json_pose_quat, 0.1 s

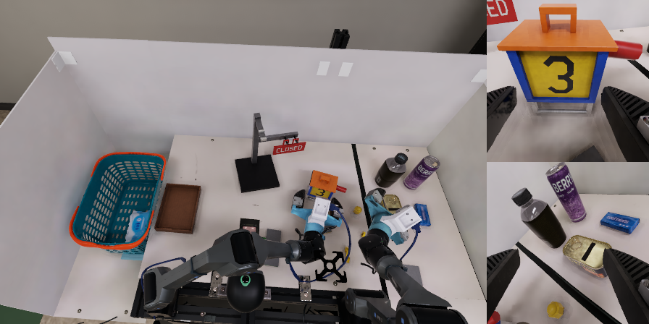R 283 -416 131, 75 -54 -38, -66 -62 -43, 95. L 347 -206 47, 92 -24 -31, -25 -97 -1, 97. Camera -142 44 952, 57 2 -82, 6 -100 1
{"right": {"position": [0.283, -0.416, 0.131], "rotation": [0.037, 0.708, -0.436, 0.554], "gripper": 0.095}, "left": {"position": [0.347, -0.206, 0.047], "rotation": [0.071, 0.804, -0.107, 0.581], "gripper": 0.097}}

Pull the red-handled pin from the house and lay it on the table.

{"right": {"gripper": 0.096}, "left": {"position": [0.357, -0.211, 0.046], "rotation": [0.074, 0.801, -0.112, 0.583]}}
